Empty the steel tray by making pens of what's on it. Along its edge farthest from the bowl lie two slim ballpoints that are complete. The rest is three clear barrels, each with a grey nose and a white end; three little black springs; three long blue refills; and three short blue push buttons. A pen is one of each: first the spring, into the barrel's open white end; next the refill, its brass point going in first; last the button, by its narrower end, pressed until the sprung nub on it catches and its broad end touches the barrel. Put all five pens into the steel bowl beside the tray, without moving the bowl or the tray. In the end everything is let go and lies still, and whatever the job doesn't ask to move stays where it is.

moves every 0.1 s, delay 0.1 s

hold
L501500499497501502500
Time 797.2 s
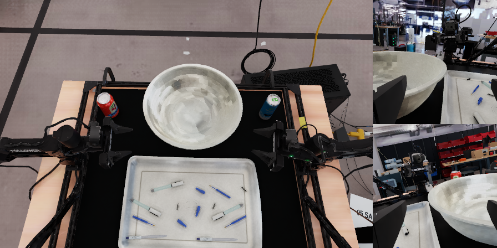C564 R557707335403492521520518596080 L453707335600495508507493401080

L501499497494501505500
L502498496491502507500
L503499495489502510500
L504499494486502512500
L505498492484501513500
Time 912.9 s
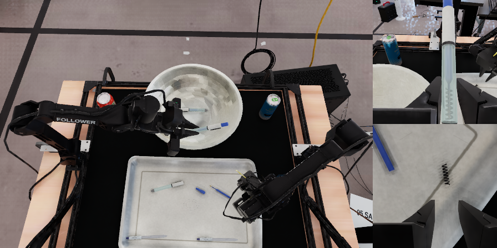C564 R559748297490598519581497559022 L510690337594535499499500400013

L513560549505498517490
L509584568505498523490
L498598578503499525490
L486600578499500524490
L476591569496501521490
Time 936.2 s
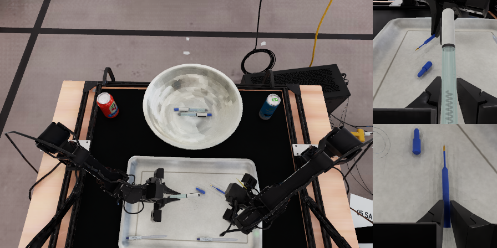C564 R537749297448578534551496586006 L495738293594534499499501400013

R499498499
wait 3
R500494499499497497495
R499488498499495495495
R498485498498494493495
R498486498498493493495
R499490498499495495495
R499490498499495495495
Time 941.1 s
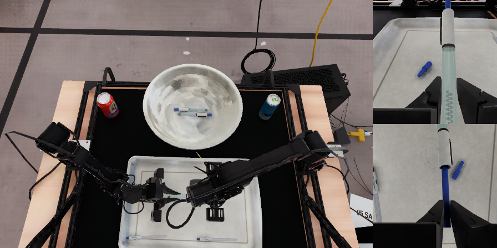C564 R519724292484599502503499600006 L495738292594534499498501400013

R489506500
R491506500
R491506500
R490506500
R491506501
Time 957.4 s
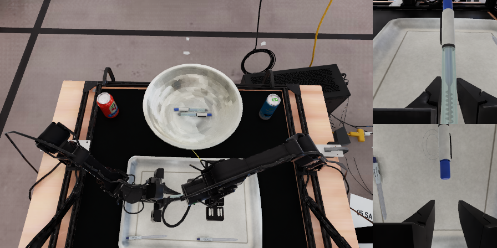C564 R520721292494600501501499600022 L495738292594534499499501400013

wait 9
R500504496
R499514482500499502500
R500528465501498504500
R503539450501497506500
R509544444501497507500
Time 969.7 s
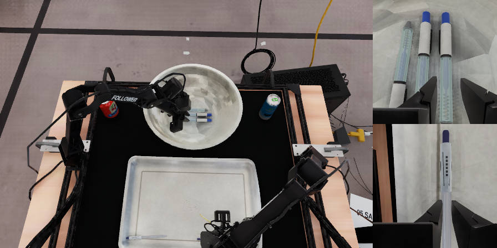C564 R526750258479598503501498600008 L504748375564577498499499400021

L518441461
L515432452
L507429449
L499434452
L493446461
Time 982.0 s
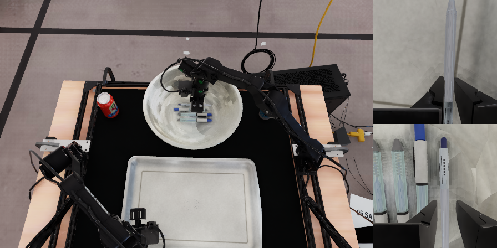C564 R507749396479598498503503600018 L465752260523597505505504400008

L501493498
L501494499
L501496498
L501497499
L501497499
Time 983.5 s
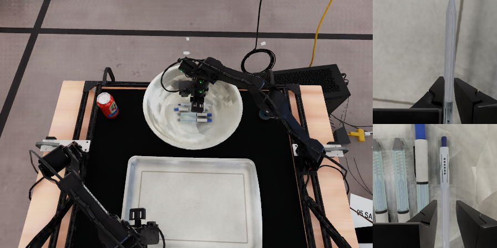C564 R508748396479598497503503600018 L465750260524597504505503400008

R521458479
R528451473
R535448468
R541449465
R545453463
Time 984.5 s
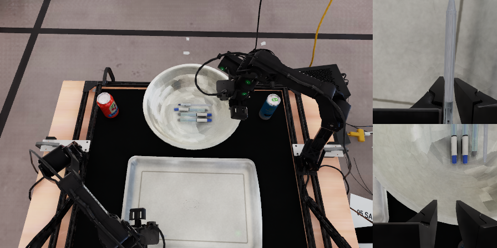C564 R541707367478598498502502600018 L465750260524597504505503400008

R507497495
hold
hold
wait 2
L503499503
L512494511500500501492
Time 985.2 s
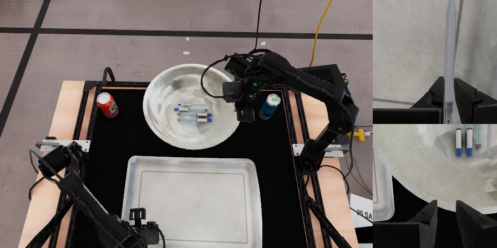C564 R544706365478598498502502600018 L465750260524597504505503400008

L524487523
L535480535500500502492
L541475548
L544470561
L542467571499500501492
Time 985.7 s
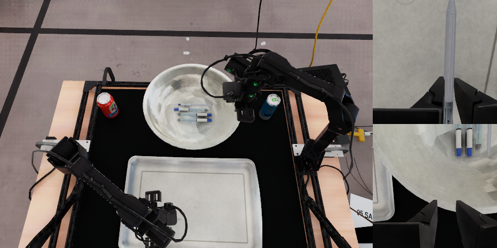C564 R544706365478598498502502600018 L480741276521598504506503400008

L537464579
L529464585
L520463587
L510466585
L503468579500500499492
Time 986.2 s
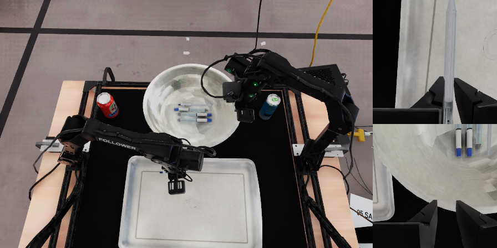C564 R544706365478598498502502600018 L496723316520598502506501400008

L497472569
L493476557500501498492
L492482542
L494490524
L497496509
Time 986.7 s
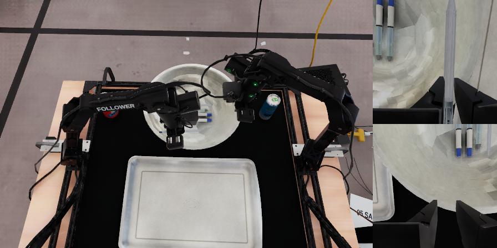C564 R544706365478598498502502600018 L494711346522597502506500400008

hold
hold
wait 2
L505508504
L517528517500502500492
L529552534500503500492
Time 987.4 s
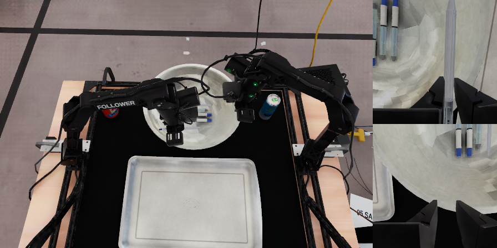C564 R544706365478598498502502600018 L496713348523597501505500400008

L532571546500504500492
L527578550500504500492
L516569544500503500492
L508546529
L503519511
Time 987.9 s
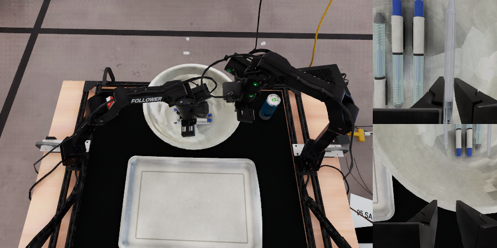C564 R544706365478598498502502600018 L507746369522597500500500400008

L501504502
hold
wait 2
L500506500
L500511500
L500514500
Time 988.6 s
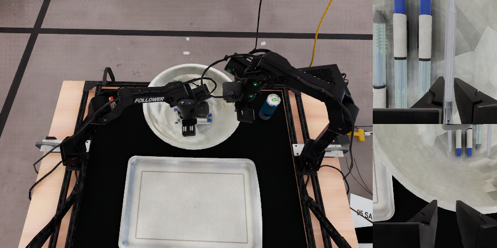C564 R544706365478598498502502600018 L507750370523597499499500400008

L499515500
L499510500
L500504499
hold
L500500500500501500514
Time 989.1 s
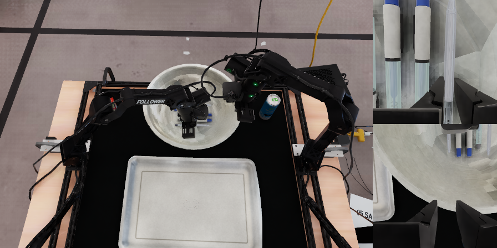C564 R544706365478598498502502600018 L507754370523597499499499400008

L500500500500501500509
L500500500500500500507
hold
hold
hold
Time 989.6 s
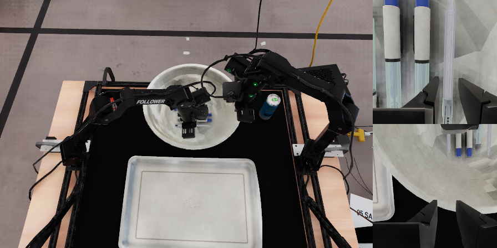C564 R544706365478598498502502600018 L507754370523597499499499400017

L500490500
L500480500
L500484501
L500493501
hold
hold
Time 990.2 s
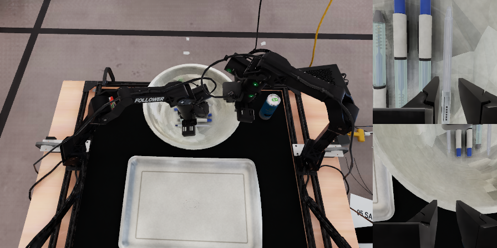C564 R544706365478598498502502600018 L507749370523597499499500400017

hold
L498494500
L494477500
L486455499
L478438498
L471430496
L465430493
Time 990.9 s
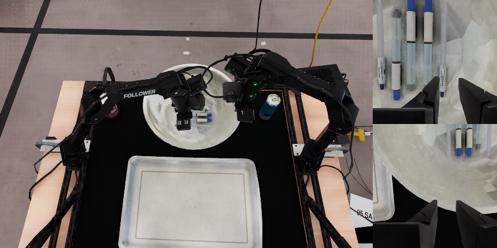C564 R544706365478598498502502600018 L501731370522597499499499400017

L463437492
L468451492
L478469494
L491488497
L498498499
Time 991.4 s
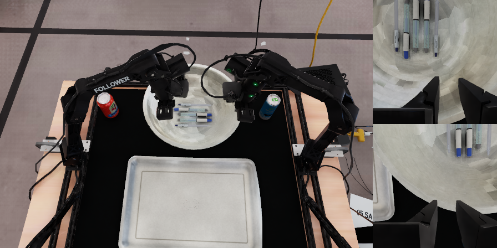C564 R544706365478598498502502600018 L487706367523597499499499400017

hold
hold
hold
hold
hold
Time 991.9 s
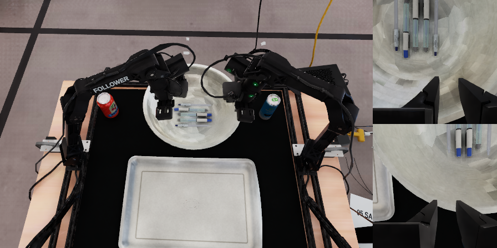C564 R544706365478598498502502600018 L487706367523597499499499400017

hold
hold
hold
hold
hold
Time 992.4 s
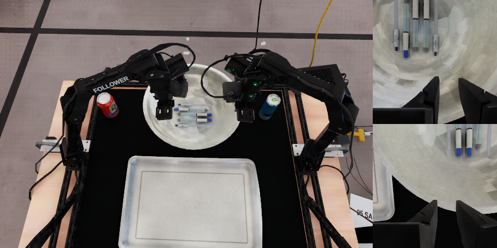C564 R544706365478598498502502600018 L487706367523597499499499400017

hold
hold
hold
hold
hold
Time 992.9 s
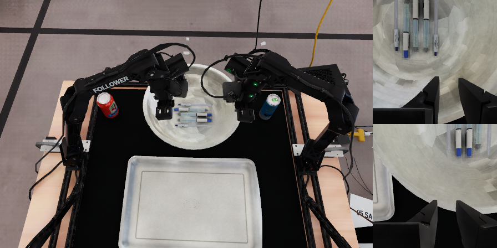C564 R544706365478598498502502600018 L487706367523597499499499400017

done
